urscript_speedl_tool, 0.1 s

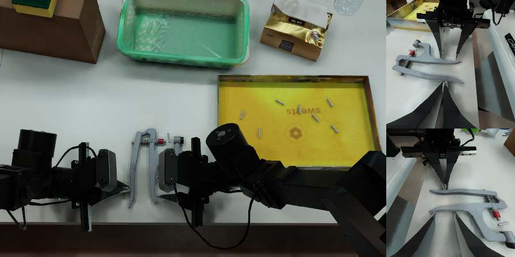R -42 837 230, -82 57 0, 0 -1 100, 35. L -124 838 228, 82 57 9, 11 0 -99, 0. Camera 850, 2 92 39, 100 -2 0

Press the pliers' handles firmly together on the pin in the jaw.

speedl(in_tool([0.021, -0.012, 0.013, 0.07, 0.09, -0.04]), a=5) # right
rq_move(150) # right
speedl(in_tool([0.023, 0.012, 0.010, -0.08, 0.09, 0.03]), a=5) # left
rq_move(255) # left
